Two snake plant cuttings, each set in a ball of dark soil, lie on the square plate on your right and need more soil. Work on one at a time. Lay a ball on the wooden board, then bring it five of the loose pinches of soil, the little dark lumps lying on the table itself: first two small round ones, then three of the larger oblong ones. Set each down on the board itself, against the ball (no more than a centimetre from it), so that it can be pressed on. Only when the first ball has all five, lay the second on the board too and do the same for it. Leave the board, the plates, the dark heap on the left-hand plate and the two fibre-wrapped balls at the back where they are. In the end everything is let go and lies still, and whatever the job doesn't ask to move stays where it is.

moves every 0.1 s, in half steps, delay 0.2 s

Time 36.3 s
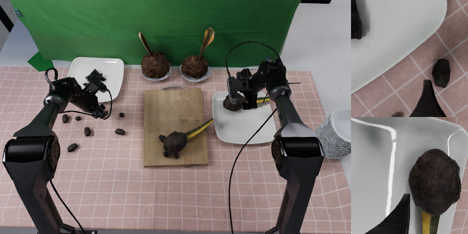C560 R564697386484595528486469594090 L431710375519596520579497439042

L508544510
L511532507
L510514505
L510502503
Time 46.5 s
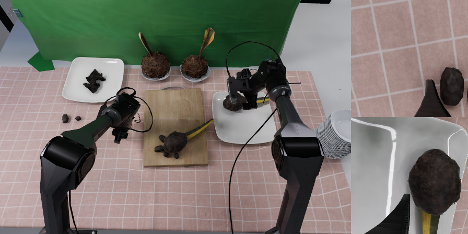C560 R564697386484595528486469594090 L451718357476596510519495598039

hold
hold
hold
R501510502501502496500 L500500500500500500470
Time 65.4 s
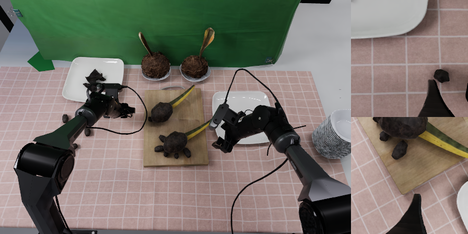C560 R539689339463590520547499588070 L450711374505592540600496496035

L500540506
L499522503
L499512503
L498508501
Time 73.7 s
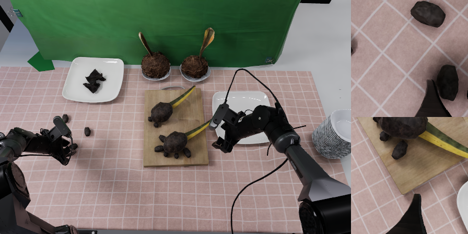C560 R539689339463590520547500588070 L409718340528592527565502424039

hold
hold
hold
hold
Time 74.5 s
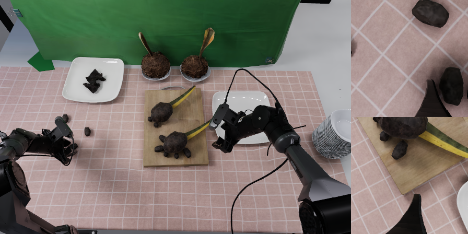C560 R539689339463590520547500588070 L409718340527592528565503424039

L500498500500502500484
L501498502500500500492
L501482502500500500493
L503466501500502500493
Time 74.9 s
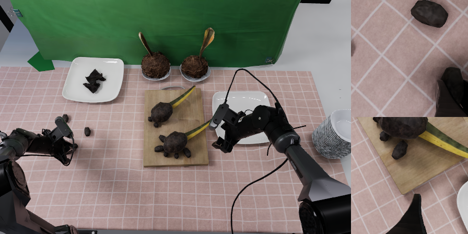C560 R539689339463590520547500588070 L409718340528592527564503424017

L533440520502516499490
L561416540503528501490
L598414563503544503490
L619424575503552503490
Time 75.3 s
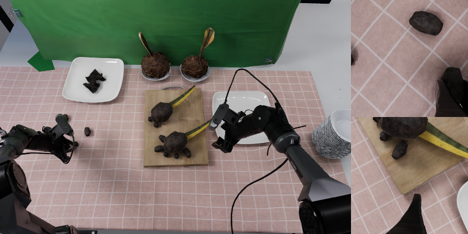C560 R539689339463590520547500588070 L412714342529592526561503421017

L635442582503554503490
L639460583503554501490
L639474583501550502490
L639482583503548501490
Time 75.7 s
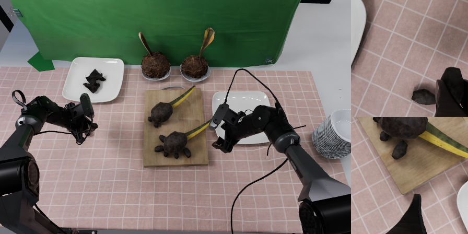C560 R539689339463590520547500588070 L435702358536592519532507405017

L638494581503544501490
L638504579503542503490
L627518566501536504490
L613530551501530504490
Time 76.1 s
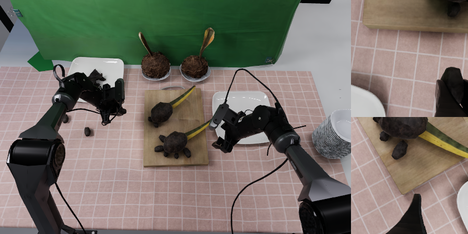C560 R539689339463590520547500588070 L460702373540591510505509401017

L585538525501522502490
L563542505501516502490
L537530496501510502490
L522518497503506501490
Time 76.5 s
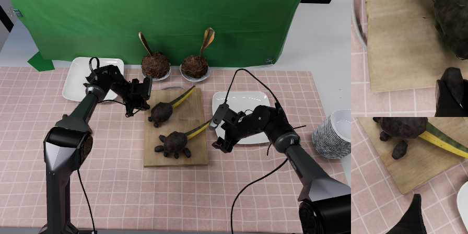C560 R539689339463590520547500588070 L477710378540592503489508401017

L510504503
L501498504
L499496503
L499496503
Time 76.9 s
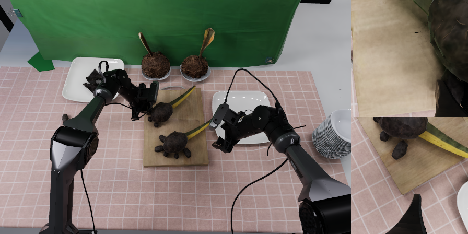C560 R539689339463590520547500588070 L479712378540592502487508401017

L499496503
L499496503
L499496503
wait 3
L500496500502500499514
L498496501502500499514
L498492501500500500510
L497492499
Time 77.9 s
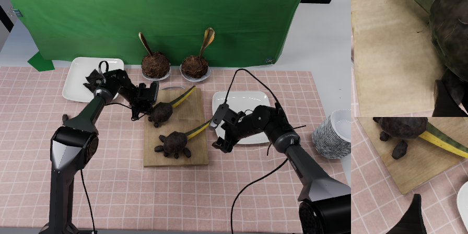C560 R539689339463590520547500588070 L479712378540592503487509401024

L492476501
L484462503502498499500
L458432502504488499500
L433406502504476499500
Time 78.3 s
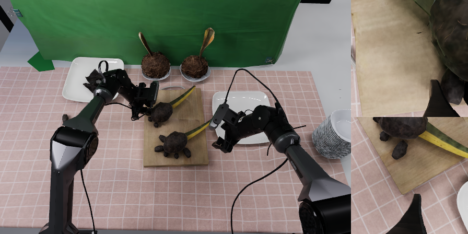C560 R539689339463590520547500588070 L479711378540592503486509401030

L388414495496446501500
L355436485487424505500
L338470478479404505507
L333488482478392503507
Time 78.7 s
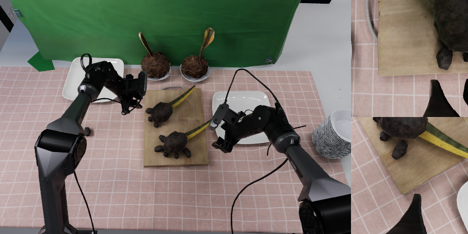C560 R539689339463590520547500588070 L465697377538592511509508401030

L338502485482386502507
L342510485484384502500
L347516486489384500505
L347522486491384499500
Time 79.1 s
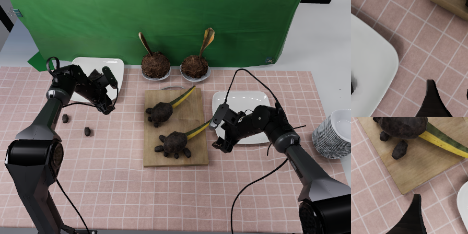C560 R539689339463590520547500588070 L438696373524595519565498424039

L345530486496386499506
L344536485497388499500
L362540487502404499505
L380542491504420499500
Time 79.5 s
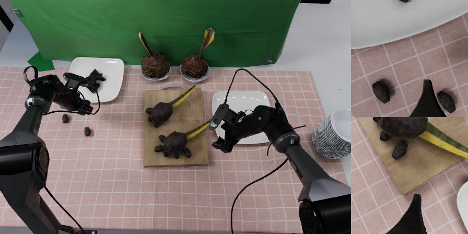C560 R539689339463590520547500588070 L413702370509597524598496478046

L421536498504448501500
L449536501503468501500
L473526501500484500500
L486516503500492500500
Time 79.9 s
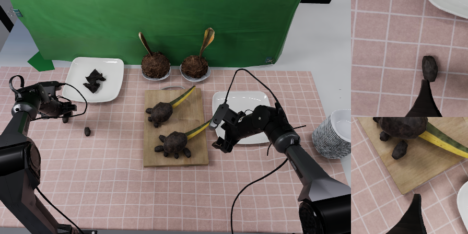C560 R539689339463590520547500588070 L398707368499596528599497513049

L492510501
L492508501
L492508501
L492506501
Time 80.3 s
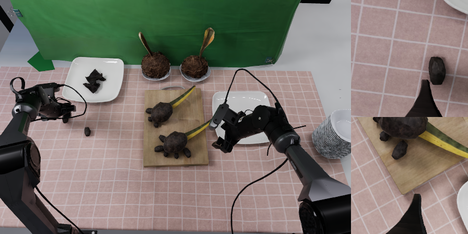C560 R539689339463590520547500588070 L397709368499596528599497515049

L494506500
L496504501
hold
hold
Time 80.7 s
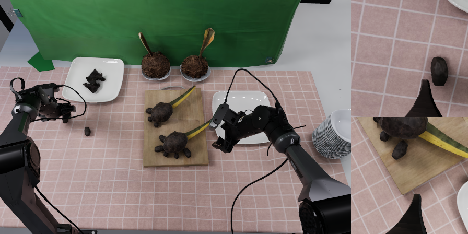C560 R539689339463590520547500588070 L397709368498596528599497516049

hold
hold
L497510503500496500489
L496520508500492500489
L495538510500488500494
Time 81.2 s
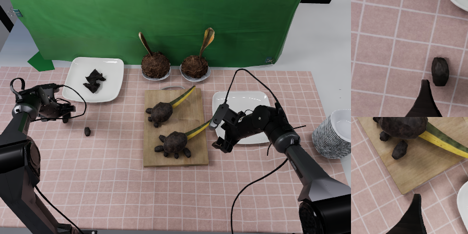C560 R539689339463590520547500588070 L397710368498596528598497517044

L498550511500486500500
L501544510500490500500
L503532508
L506516504
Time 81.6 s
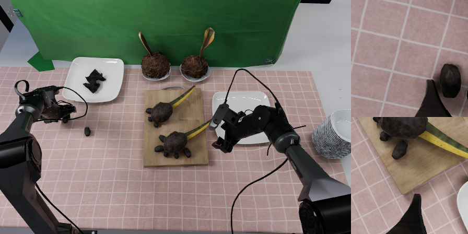C560 R539689339463590520547500588070 L394717370496596527597497525039

L508506504
L509502501
L508502499
L508502499
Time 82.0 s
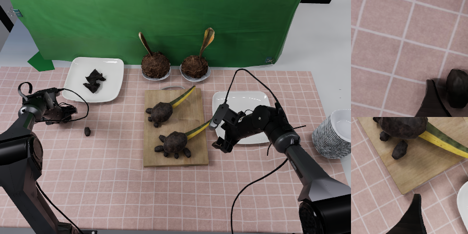C560 R539689339463590520547500588070 L394719370495596527597497526039

L508502499
L506500500
L504500501
hold
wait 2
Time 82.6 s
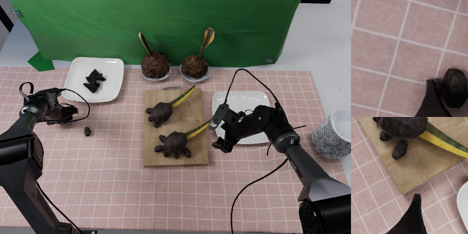C560 R539689339463590520547500588070 L395719370496596527597497525039

hold
L502498499500500500471
L503498501500500500471
L503498501500500500484
L502496499500500500491
L502482499500500500491
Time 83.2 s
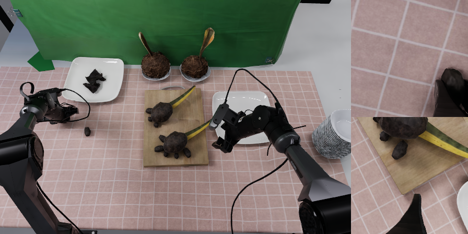C560 R539689339463590520547500588070 L396719370496596527597497525019

L502468499500500500491
L537448489
L568428483499500498490
L612428474499498496490
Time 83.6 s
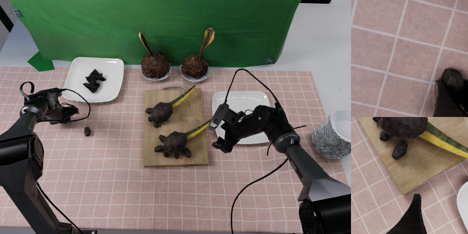C560 R539689339463590520547500588070 L397717370496596526597497525019

L637442461494496496490
L649458454494494496490
L653466453495492498490
L652472455496490499490
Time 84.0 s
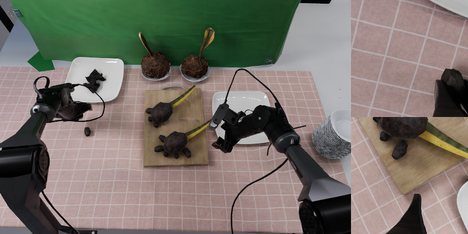C560 R539689339463590520547500588070 L418706366497597525597496525019

L652474457496488499490
L651478458497486499490
L652480462500486500490
L653482472504488501490
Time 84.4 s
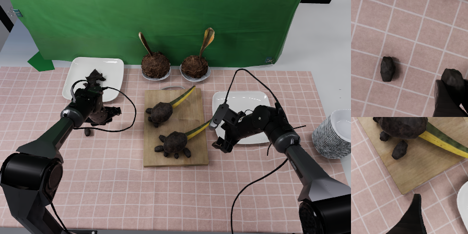C560 R539689339463590520547500588070 L442704359496597523596497528019

L655488476504488501490
L652502481503490501490
L650510486503490501490
L629522499503490501490
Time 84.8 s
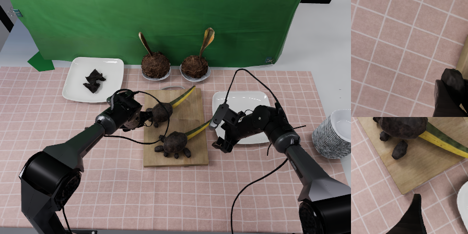C560 R539689339463590520547500588070 L473702354495596526594496533019

L612532512503490501490
L569540527501490502490
L532544536501490502490
L505534532501492502490
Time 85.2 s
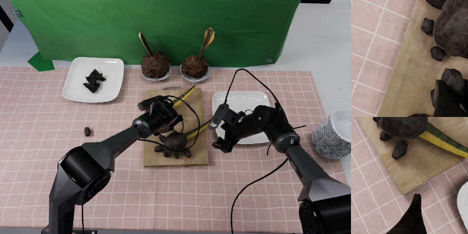C560 R539689339463590520547500588070 L494708355494596527593496537019

L493522528501492502490
L490506520500494500490
L493498515
L495494510
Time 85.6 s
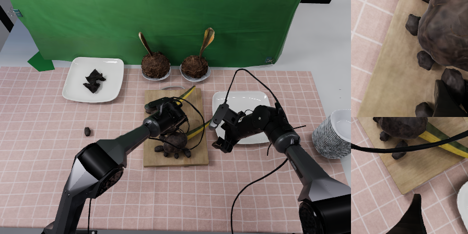C560 R539689339463590520547500588070 L494713358492596526592497540019

L496496508
L496496506
L496496506
L495498504
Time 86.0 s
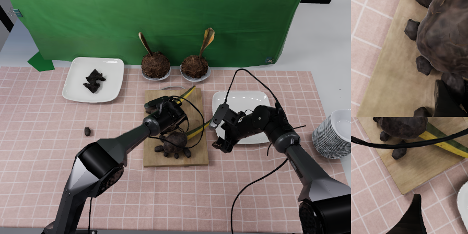C560 R539689339463590520547500588070 L494713359492596526592497540019

L496498501
hold
hold
hold
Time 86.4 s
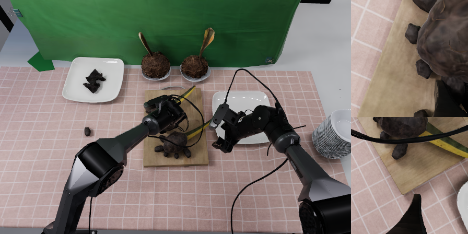C560 R539689339463590520547500588070 L494713360492596527591496541019

L500500500500500500514
L502500499500500500512
L501496497500500500507
L501494497
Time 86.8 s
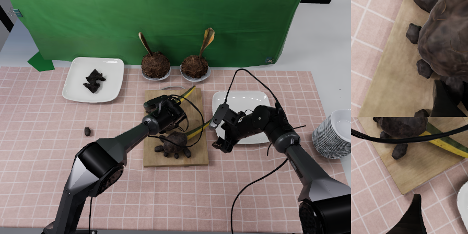C560 R539689339463590520547500588070 L494713360492596527591496541030

L504482492
L506468487502502499500
L496436476502504499500
L489406468502506499500
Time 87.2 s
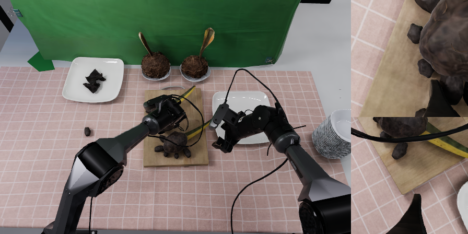C560 R539689339463590520547500588070 L493712359491596526591498541030

L440412468499510498500
L395432471497512499500
L360464481497514497507
L347484494499516496507
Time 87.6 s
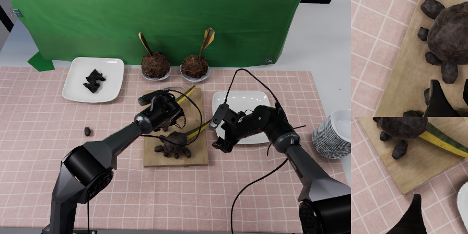C560 R539689339463590520547500588070 L488699355492596526592497538030

L349500500502518495507
L354508500504520494500
L356518501506520494506
L357522503509520495500
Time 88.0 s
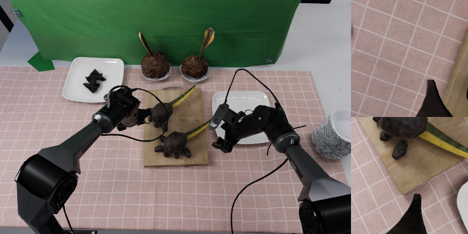C560 R539689339463590520547500588070 L458697354495597524595497531039

L362530504509514497505
L365536507512510498500
L388538507513506500506
L407538507511504500500
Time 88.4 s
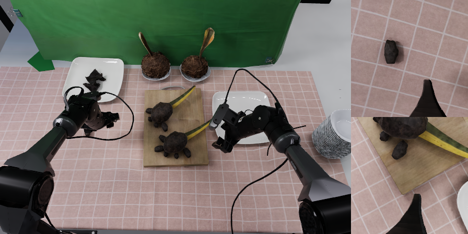C560 R539689339463590520547500588070 L433702353500597525597494524045

L443532507509504501500
L468530507506504500500
L489522504
L497514503
